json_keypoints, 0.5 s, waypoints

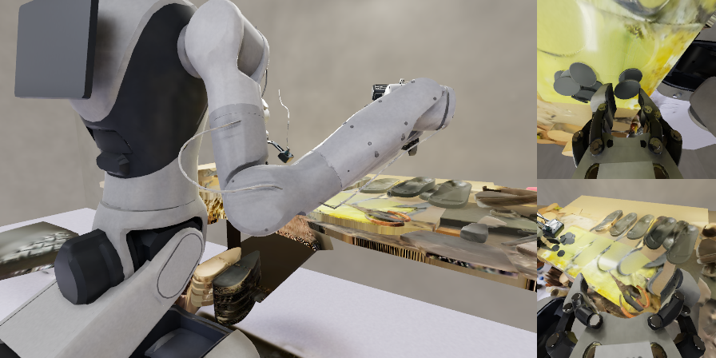R 352 -444 193, 88 37 -30, 37 -93 -5, 126. L 418 -16 46, 4 -5 -100, -97 -23 -3, 38. Camera -410 -588 235, 83 54 -17, 54 -84 -1
{"right": {"points": [246.0, -488.0, 228.9, 324.5, -376.0, 196.2, 378.8, -511.6, 189.3]}, "left": {"points": [413.0, -10.2, 165.5, 389.7, -22.4, 44.8, 446.3, -8.9, 46.6]}}

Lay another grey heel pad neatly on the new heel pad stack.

{"left": {"points": [411.0, -15.5, 147.7, 391.7, -22.8, 27.3, 436.6, -16.6, 28.3]}}
